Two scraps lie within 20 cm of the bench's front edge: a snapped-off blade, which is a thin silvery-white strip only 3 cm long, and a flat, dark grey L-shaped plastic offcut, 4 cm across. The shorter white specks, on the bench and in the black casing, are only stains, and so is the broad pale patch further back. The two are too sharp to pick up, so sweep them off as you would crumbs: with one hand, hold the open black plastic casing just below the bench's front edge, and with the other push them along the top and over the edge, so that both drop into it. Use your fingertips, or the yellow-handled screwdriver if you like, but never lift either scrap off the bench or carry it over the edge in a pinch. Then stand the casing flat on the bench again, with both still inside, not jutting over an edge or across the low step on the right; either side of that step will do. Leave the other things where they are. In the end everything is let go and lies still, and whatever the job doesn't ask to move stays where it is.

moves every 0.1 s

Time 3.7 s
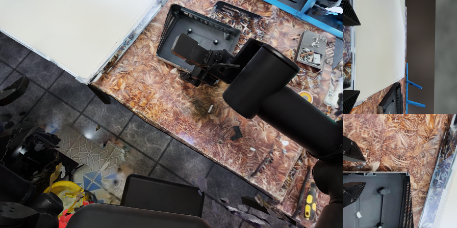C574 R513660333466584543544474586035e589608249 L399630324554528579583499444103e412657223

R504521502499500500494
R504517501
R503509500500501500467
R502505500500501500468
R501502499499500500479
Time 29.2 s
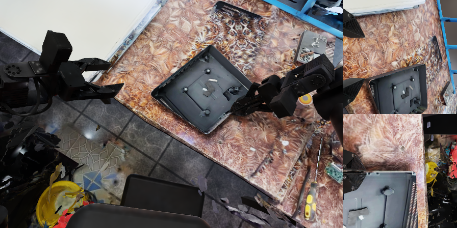C574 R551665297444582488438468572005e605610228 L464639318562566541555500417071e360578241

R502501499500500499524
R501500499500500500519
R499499500500500500507
hold
R499498500
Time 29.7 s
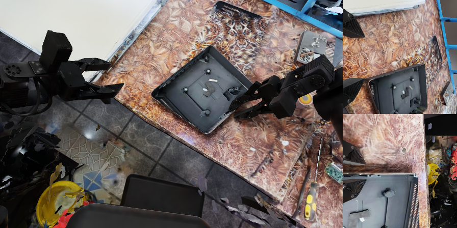C574 R552665297446583488438470572025e605609227 L464639318562566541555500417071e360578241

R499498501
R499498501
R501487498501500501507
R503476495501500501507
R509465490501500501519
R513462486501500500516
R518465481501500500526
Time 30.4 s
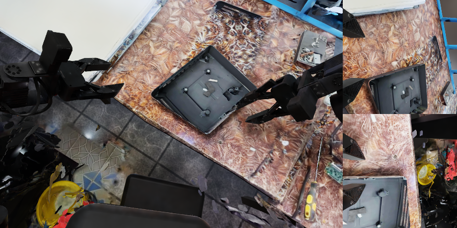C574 R556653291445583488438469572045e610604222 L464639318562566541555500417071e360578241

R520468477501500500519
R516478482501500500518
R510484488501500500510
R503491494500500501505e504490494
R500495499e502493498
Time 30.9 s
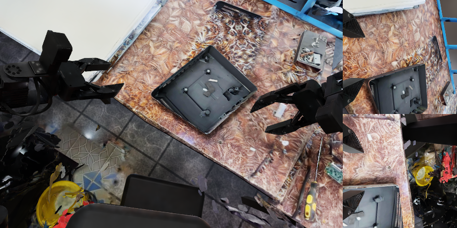C574 R562645285445583488438469572065e614598214 L464639318562566541555500417071e360578241

R499497501
R499497501
R499497500
R499498500
R499498500
R498498501
R498498501
R498497500
R498497500
R498498501
R499498501
R499498501
R498497500
R498497500
R498497500
R498498501
R498498501
R498497500
R498497500
R498498500
R499498501
R499498501
